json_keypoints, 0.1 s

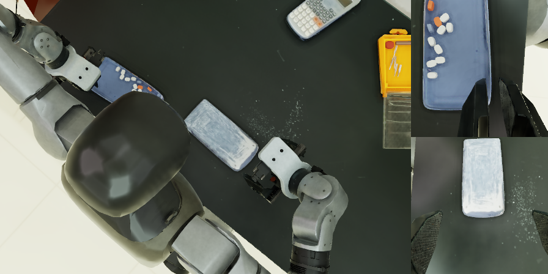R 185 -114 101, 1 70 -72, 100 -3 -2, 81. L 83 240 42, 5 -49 -87, -99 -11 1, 10. Camera 25 -114 1053, 13 11 -99, 65 -76 0
{"right": {"points": [183.6, -197.4, 187.0, 134.4, -112.1, 101.8, 235.3, -115.6, 99.9]}, "left": {"points": [77.1, 298.4, 146.4, 67.5, 238.5, 41.8, 97.7, 241.9, 41.5]}}

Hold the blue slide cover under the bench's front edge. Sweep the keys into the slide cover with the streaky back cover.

{"right": {"points": [183.5, -197.3, 187.0, 133.7, -112.0, 101.8, 235.9, -115.4, 99.9]}, "left": {"points": [74.1, 314.0, 180.7, 45.0, 248.5, 78.1, 115.8, 257.8, 76.9]}}
